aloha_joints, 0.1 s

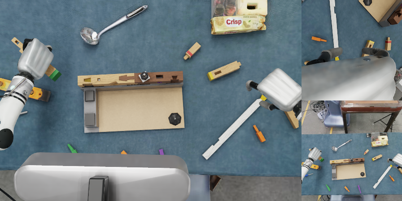R joints 40 -55 -16 -64 -110 77 32, 384 -352 213, -2 28 -96, 72 67 18, 44, tips 3 94 124, -9 132 148, -17 78 93, -35 75 87, -51 83 81. L joints -48 -63 -11 -94 45 41 82, 510 322 177, 30 38 -87, 79 -62 0, 31, tips -1 89 121, 19 118 150, 18 81 75, 34 84 73, 51 87 68. Camera 226 -42 1136, 15 0 -99, 0 -100 0
[-0.843, -1.102, -0.190, -1.641, 0.785, 0.716, 1.431, 0.30, -0.001, 0.089, 0.121, 0.019, 0.118, 0.150, 0.018, 0.081, 0.075, 0.034, 0.084, 0.073, 0.051, 0.087, 0.068, 0.698, -0.953, -0.287, -1.120, -1.914, 1.344, 0.567, 0.42, 0.003, 0.094, 0.124, -0.009, 0.132, 0.148, -0.017, 0.078, 0.093, -0.035, 0.075, 0.087, -0.051, 0.083, 0.081]

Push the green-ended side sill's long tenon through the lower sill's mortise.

[-0.791, -1.044, -0.193, -1.734, 0.962, 0.717, 1.385, 0.00, -0.001, 0.088, 0.122, 0.019, 0.118, 0.150, 0.018, 0.080, 0.075, 0.034, 0.084, 0.073, 0.051, 0.087, 0.068, 0.698, -0.953, -0.287, -1.120, -1.914, 1.344, 0.567, 0.40, 0.003, 0.094, 0.124, -0.009, 0.132, 0.148, -0.017, 0.078, 0.093, -0.035, 0.075, 0.087, -0.051, 0.083, 0.081]
